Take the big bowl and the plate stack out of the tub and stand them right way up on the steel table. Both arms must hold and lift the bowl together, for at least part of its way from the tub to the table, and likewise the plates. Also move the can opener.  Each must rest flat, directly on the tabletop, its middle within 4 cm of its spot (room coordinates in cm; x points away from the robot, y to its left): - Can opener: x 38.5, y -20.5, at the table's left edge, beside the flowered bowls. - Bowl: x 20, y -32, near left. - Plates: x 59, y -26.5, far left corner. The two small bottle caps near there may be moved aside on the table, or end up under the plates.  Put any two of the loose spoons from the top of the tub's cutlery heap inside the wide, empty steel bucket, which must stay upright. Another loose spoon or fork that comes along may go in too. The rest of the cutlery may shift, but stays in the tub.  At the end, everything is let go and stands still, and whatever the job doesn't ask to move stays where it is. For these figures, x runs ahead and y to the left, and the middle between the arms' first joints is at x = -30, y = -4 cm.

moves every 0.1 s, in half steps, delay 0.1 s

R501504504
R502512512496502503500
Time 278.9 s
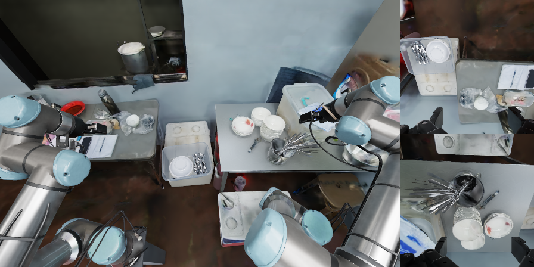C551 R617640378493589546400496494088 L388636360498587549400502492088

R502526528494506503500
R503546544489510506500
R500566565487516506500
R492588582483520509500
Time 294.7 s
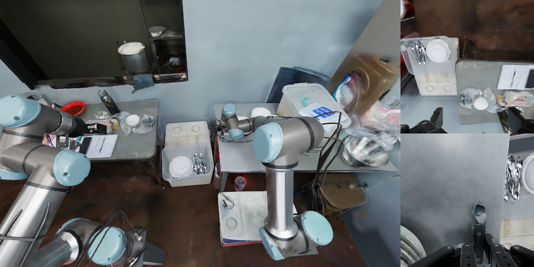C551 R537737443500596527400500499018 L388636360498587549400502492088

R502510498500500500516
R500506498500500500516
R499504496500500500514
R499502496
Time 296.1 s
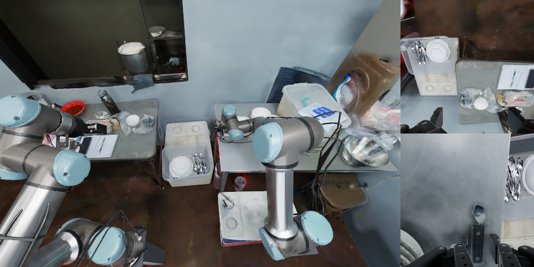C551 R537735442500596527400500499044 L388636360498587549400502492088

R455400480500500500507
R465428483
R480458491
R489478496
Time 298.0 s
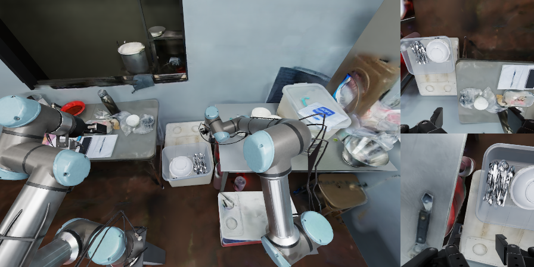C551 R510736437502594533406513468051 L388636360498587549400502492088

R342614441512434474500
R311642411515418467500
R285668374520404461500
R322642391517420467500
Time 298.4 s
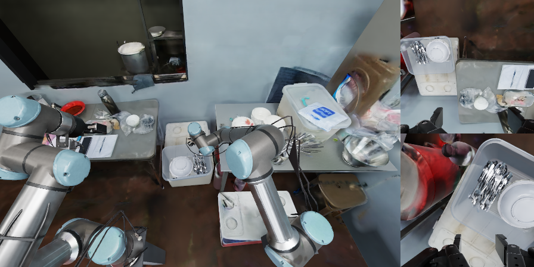C551 R487751430501592539424527440051 L388636360498587549400502492088

R304664355521410463500
R360622387516434471500
R347644355519424467500
R345658327521418463500
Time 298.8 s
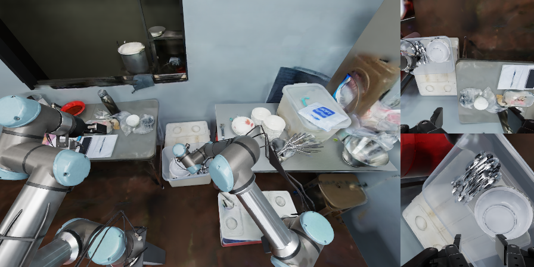C551 R465769415499588547454541421051 L388636360498587549400502492088

R377630355518434471500
R380638336520430469500
R397632335520434471500
R412622341518438473500
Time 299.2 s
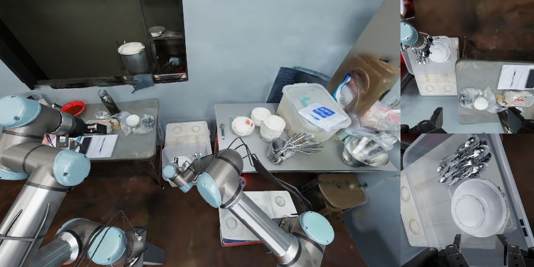C551 R448786397496585553485552416051 L388636360498587549400502492088

R432600369515450478500
R458568409510466484500
R476542445507480491500
R489524469503490493500
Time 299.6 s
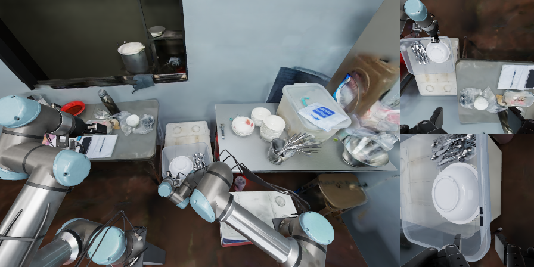C551 R439798381492582557509558419051 L388636360498587549400502492088

R496514484502494498500
R499508492
R499506494
R501506496
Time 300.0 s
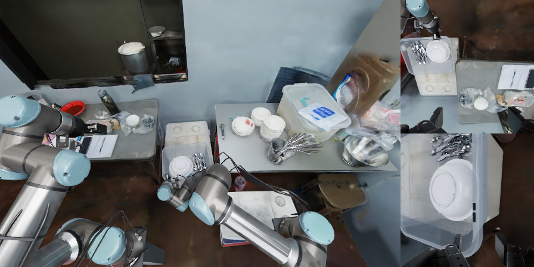C551 R438799379491581558512559420051 L388636360498587549400502492088

R501504496
R502504498
hold
hold
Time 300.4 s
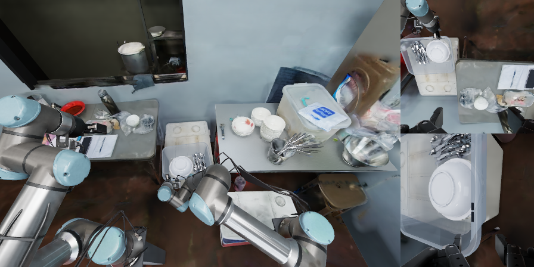C551 R438800378490581558513559420051 L388636360498587549400502492088

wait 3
R493526521
R482576557
R479602576
R482590569
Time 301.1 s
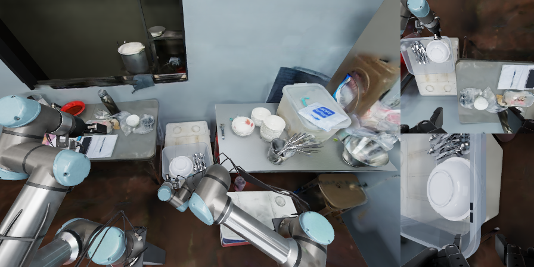C551 R437804380491581558513559420051 L388636360498587549400502492088

R489564548
R494536529
R496518515
R497508509
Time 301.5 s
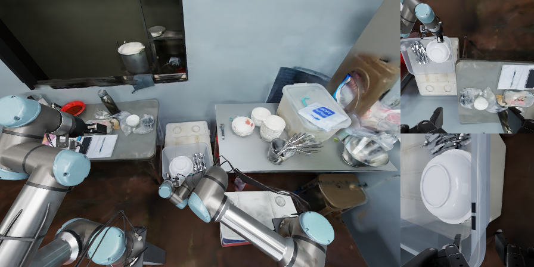C551 R436813387491581558513559420051 L388636360498587549400502492088

R499502504
hold
hold
R500498500500500500460 L500500500500500500460
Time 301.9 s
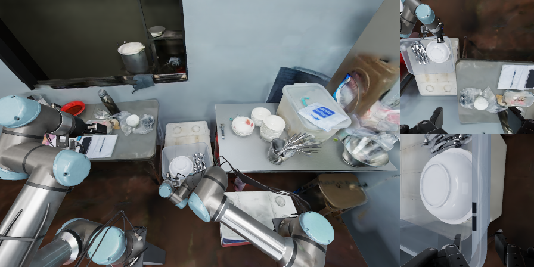C551 R436813388491581558513559420051 L388636360498587549400502492088

R500498500500500500460 L500500500500500500460
R500498500500500500460 L500500500500500500460
hold
R500498500500502500461 L500500500500500500460
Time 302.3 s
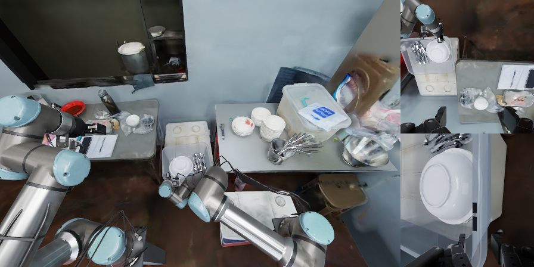C551 R436813388491581558513559420032 L388636360498587549400502492071

R500498500500500500477 L500500500500500500460
R500498500500500500478 L500500500500500500460
R500500500500500500477 L500500500500500500460
L500500500500500500460
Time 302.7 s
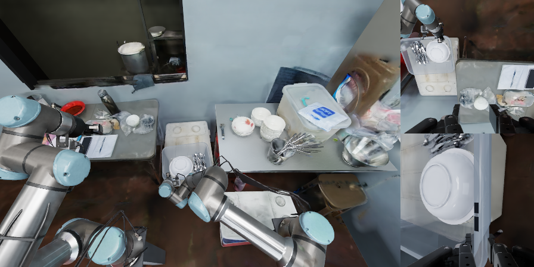C551 R436813388491581558512559420023 L388636360498587549400502492038

L500500500500500500468
L500500500500500500483
L500500500500500500492
L500500500500500500494
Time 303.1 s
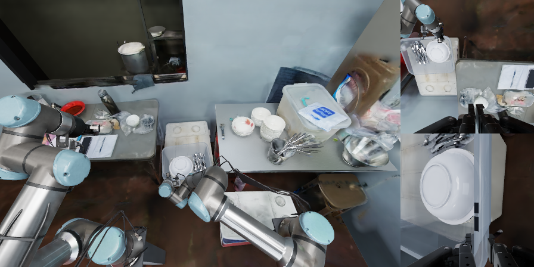C551 R436813388491581558512559420023 L388636360498587549400502492004

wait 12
L503500506
L509502519498502500500
L518508542496502501500
L533512572494504501500
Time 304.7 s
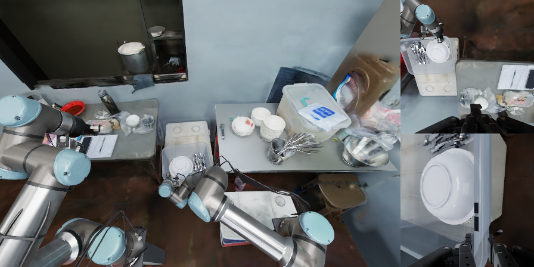C551 R436813388491581558512559420023 L389636361498587549400502493000

L548522604490506500500
L565534634488508500500
L579552662486510500500
L595574688482512501500
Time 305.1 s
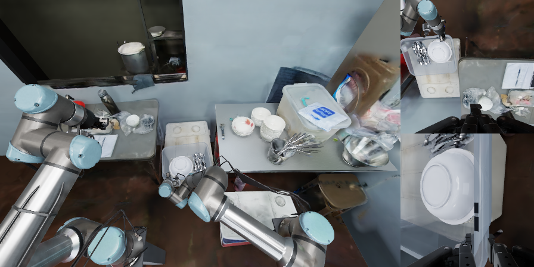C551 R436813388491581558512559420023 L394638372499589546400501495000

L610598708480512501500
L589584665484510500500
L599608673484510500500
L610636682482512501500
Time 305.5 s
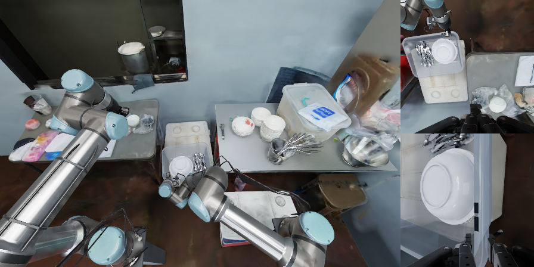C551 R436813388491581558512559420023 L405648394500592539400501499000

L590614644486510500500
L607648660484510500500
L620684668482512501500
L599654635484510502500
